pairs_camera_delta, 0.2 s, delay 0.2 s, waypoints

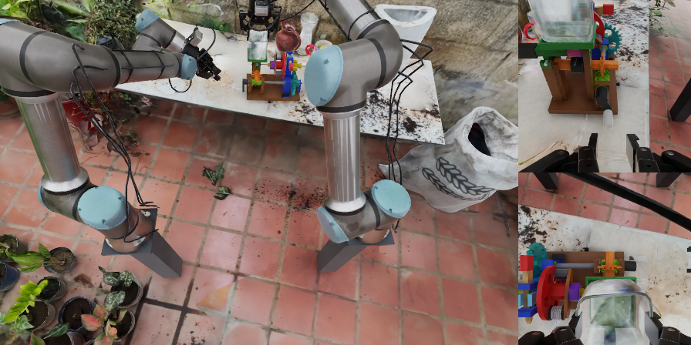R -4 -502 1091, -5 50 86, -100 -1 -6, 68. L -166 -388 1153, 67 36 65, 3 86 -51, 34. Camera 944, 2 -50 -87

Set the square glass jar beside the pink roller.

R: position x=+0 y=+5 z=+4 rotation rx=+0.3 ry=-0.1 rz=+0.1 grip=-40 | L: position x=-1 y=-1 z=+0 rotation rx=-0.1 ry=+0.0 rz=+0.0
